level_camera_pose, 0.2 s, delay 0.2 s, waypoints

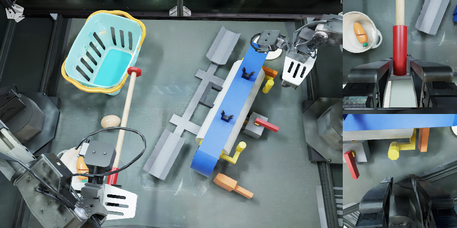R 312 719 381, 0 100 1, 47 -1 88, 29. L -144 659 73, 4 95 32, 99 0 -12, 20. Camera 855, -1 93 36, 100 1 0
R578680345500600501547499588029 L464665268504595532599500488020

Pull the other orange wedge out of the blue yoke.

R577684358500600501548499588029 L463667256507594534597501477000
